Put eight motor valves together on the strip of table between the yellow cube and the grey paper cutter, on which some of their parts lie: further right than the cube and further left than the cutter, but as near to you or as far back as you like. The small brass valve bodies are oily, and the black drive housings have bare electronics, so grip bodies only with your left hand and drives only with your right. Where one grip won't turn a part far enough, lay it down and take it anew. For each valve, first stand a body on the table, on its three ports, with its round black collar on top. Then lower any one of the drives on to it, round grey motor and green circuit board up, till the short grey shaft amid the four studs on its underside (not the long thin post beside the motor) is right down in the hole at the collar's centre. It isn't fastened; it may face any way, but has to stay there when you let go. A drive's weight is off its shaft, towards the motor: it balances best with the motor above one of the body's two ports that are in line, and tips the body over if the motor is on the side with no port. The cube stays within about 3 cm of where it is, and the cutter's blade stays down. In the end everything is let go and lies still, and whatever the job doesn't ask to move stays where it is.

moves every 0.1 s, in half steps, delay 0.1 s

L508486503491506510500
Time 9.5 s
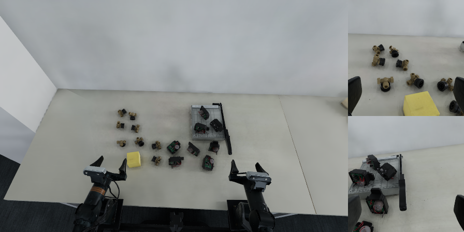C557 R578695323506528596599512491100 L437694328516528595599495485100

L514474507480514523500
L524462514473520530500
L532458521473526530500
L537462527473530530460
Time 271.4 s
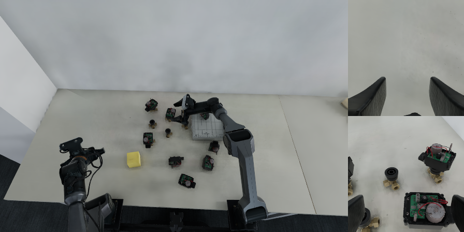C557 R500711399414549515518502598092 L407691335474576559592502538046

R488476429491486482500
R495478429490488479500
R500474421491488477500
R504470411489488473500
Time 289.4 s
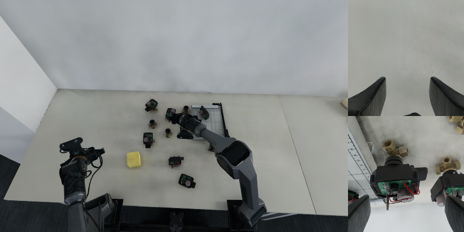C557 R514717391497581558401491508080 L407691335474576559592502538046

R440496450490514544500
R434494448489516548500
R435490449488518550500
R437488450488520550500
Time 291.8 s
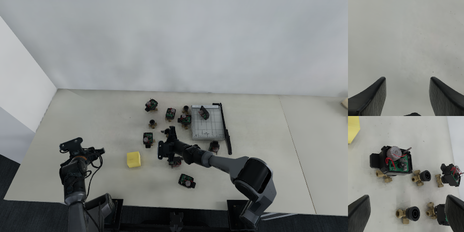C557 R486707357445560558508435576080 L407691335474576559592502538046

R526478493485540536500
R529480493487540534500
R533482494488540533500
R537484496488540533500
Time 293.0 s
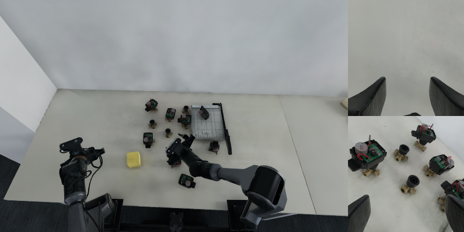C557 R501705354459553575569464563080 L407691335474576559592502538046

R521492497498516511500
R516492498499512509500
R509490501501508506500
R506490502502504504500
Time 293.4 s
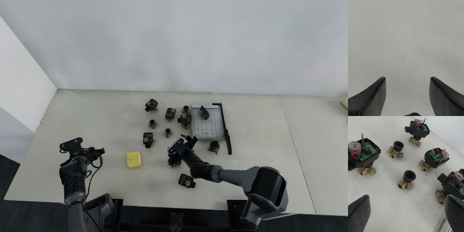C557 R504705353462553576574468559080 L407691335474576559592502538046

R504490501
R504490501
R503490502
R502492501
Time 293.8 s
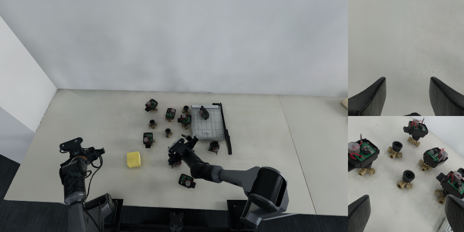C557 R504704354463552577575468558080 L407691335474576559592502538046

R500496500
hold
hold
R522504496497514508500
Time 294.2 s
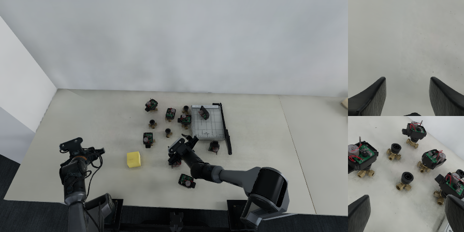C557 R504704354462551577575468558080 L407691335474576559592502538046

R544506491493528514500
R563508489491538520500
R572510490490542522500
R576512488491544520500
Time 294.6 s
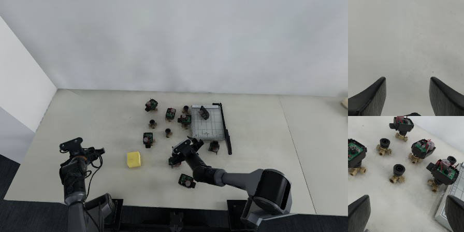C557 R510704352469551580583475549080 L407691335474576559592502538046

R579512486492544519500
R583514484495546518500
R587514482495546518500
R559510487497532512500
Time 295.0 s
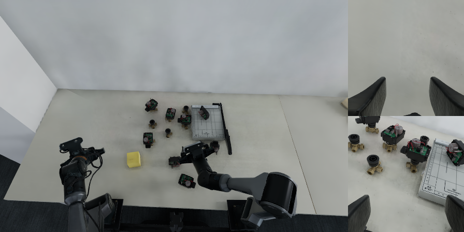C557 R525706349486552584596488524080 L407691335474576559592502538046

R558510486496530509500
R566512481496532509500
R557510483497528508500
R562512484498530506500
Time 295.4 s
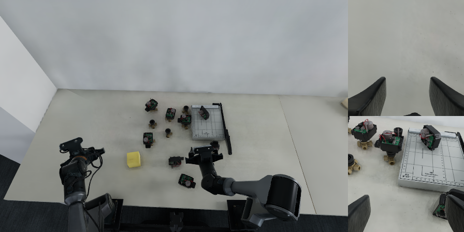C557 R536708346498553585600494506080 L407691335474576559592502538046

R560510483499528504500
R560510483501528506500
R542508487499520504500
R533514498501514503500
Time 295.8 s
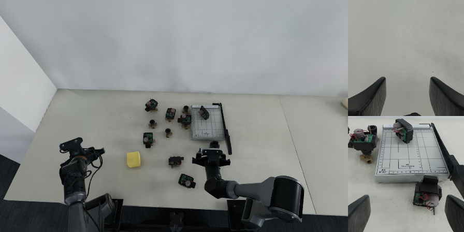C557 R544709343509553585600497491080 L407691335474576559592502538046

R527518503500510500500
R524520507500510500500
R522520510501508498500
R518518510
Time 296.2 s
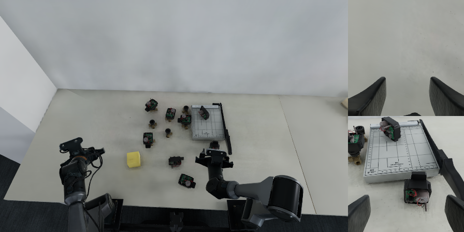C557 R549711343514553584599501484080 L407691335474576559592502538046

R516516508499504497500
R514516507
R514518507498504496500
R513518506
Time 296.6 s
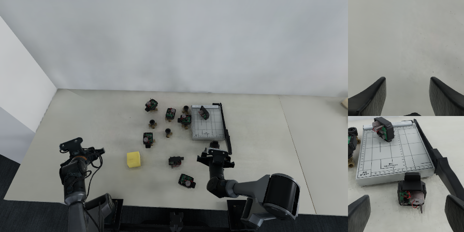C557 R552712344517552584598502479080 L407691335474576559592502538046

R508514503
R504510501
R502510501
R502510501
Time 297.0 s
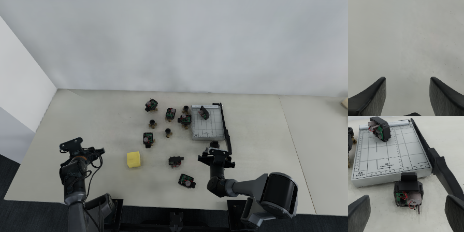C557 R553713344518552583598502478080 L407691335474576559592502538046

R502510501
R500508500
R500506500
R500504500
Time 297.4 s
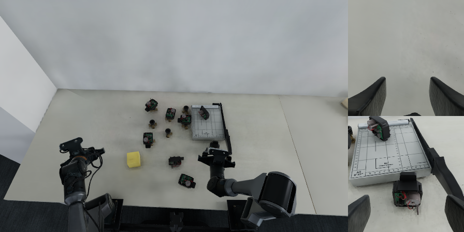C557 R553714345518552583598500478080 L407691335474576559592502538046

hold
hold
hold
hold
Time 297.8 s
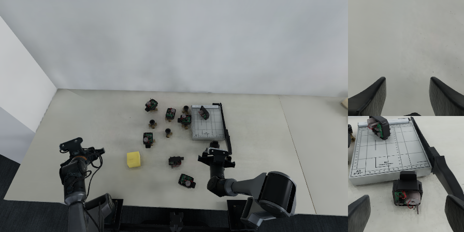C557 R553714345518553583598500479080 L407691335474576559592502538046

R503518521503502499500
R507536543504502498500
R507546551
R501542549
R497534544504500505500
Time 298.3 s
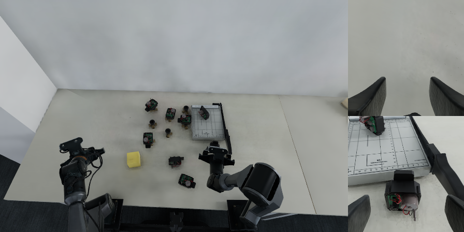C557 R556721350521553582597496478080 L407691335474576559592502538046

R496524538506500506500
R497510529507500504500
R497504527508500503500
R497502527508500503500
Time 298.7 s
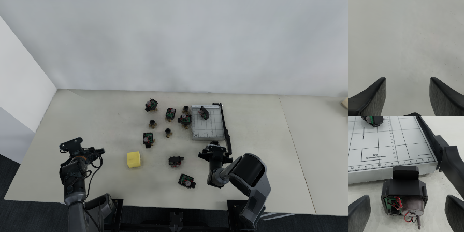C557 R556728354520554582598497478080 L407691335474576559592502538046

R498502525508500503500
R496500524508500503500
R495496521508502503500
R497496522508502503500
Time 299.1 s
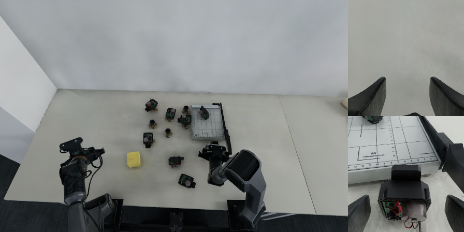C557 R557730356519554582598497479080 L407691335474576559592502538046

R498498521508502503500
R497496519506500502500
R496492517506500502484
R495488514508500503484
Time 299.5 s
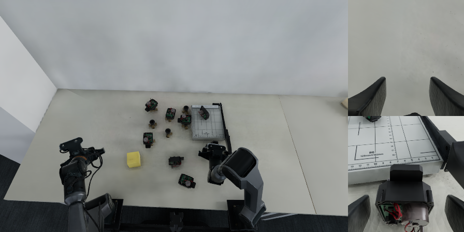C557 R557732357519554582598498479076 L407691335474576559592502538046

R495488511508502503492
R495488511506502502500
R496488509506502502500
R497490508
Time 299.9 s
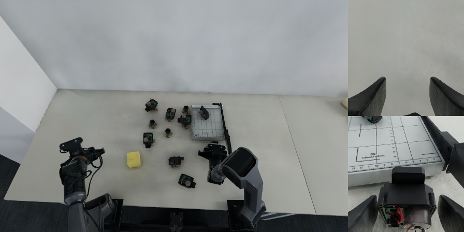C557 R557732358519554582598498479064 L407691335474576559592502538046

R499492504
R501494503
R499496502502500501474
R500498500500500500474
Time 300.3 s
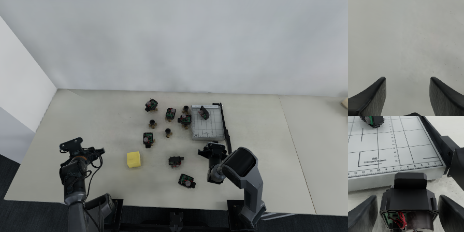C557 R556731359519552583598499478057 L407691335474576559592502538046

R499498502500500500487
R500498500500500500487
R500498500500500500487
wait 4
R500468500
R501438498
R489422502499500509490
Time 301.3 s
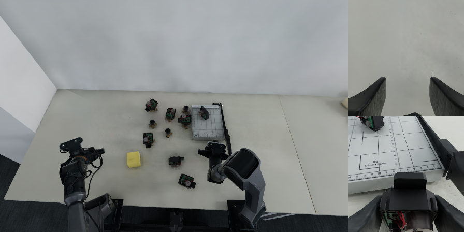C557 R556728359519552583598500478051 L407691335474576559592502538046

R475420505496502517490
R455452513494502530490
R440482517493502539490
R431504521491502545490
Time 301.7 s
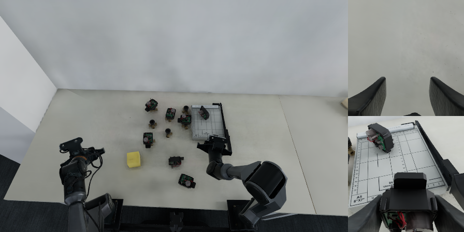C557 R552716360514555582597511477051 L407691335474576559592502538046

R428508521490504547490
R428510521490504547490
R428512521489504545490
R428512521486504546490
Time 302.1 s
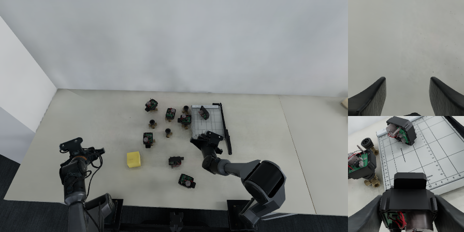C557 R540717364501560580590535472051 L407691335474576559592502538046

R426512520484504545490
R427510518483504544490
R427510516483504544490
R429508512480504544490
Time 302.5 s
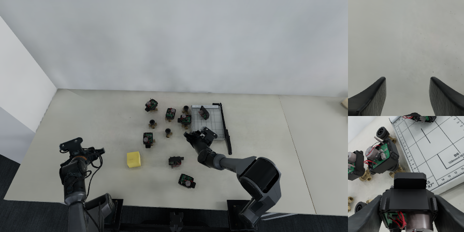C557 R529718366489564576578553467051 L407691335474576559592502538046

R429508512478506543490
R430506511476506542490
R431506509475506541490
R435504507472508539490
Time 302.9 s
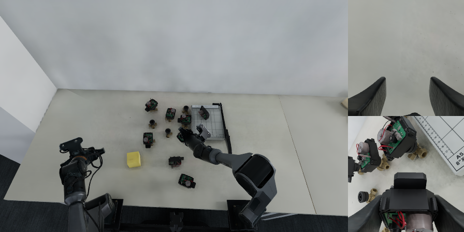C557 R517719368475568569561567457051 L407691335474576559592502538046

R436504505470508538490
R438504502469508535490
R441504501467510535490
R445504499464510531490
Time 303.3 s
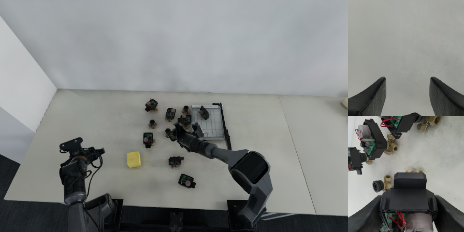C557 R504718369462571559540571442051 L407691335474576559592502538046

R446504497463510530490
R450504495460512531490
R451504494458514527490
R455504491457514524490
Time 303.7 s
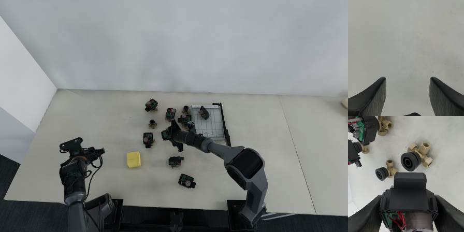C557 R495718369452573548523564426051 L407691335474576559592502538046

R461504490455514520490
R469506489456514516490
R472508488454516515490
R477508487454518510490
